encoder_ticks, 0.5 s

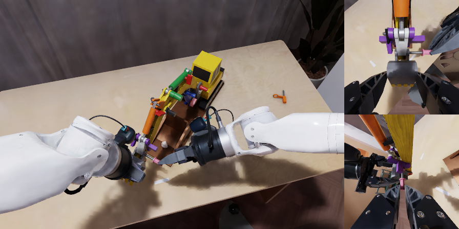R joints -10 -34 -24 -107 125 20 21, 344 20 170, 5 93 -35, 35 -35 -87, 10. L joints -34 -42 49 -125 -121 38 21, 355 113 165, 21 -23 -95, -70 -71 2, 56. Camera 84 62 819, 52 -12 -84, -23 -97 0
1932,1662,1772,832,3471,2271,2284,10,1661,1575,2605,631,669,2486,2283,56

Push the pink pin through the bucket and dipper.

1931,1642,1777,847,3480,2271,2280,0,1661,1575,2605,631,669,2485,2283,15
